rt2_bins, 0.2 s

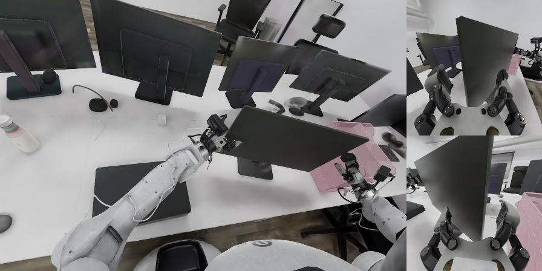R 362 -627 299, 89 40 22, 41 -91 -1, 107. L 494 -125 329, 44 -85 28, -89 -46 0, 103. Camera 151 197 807, 52 -31 -80, -17 -95 26

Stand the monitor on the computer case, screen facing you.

0 137 132 130 128 127 127 54 133 118 131 129 128 128 64
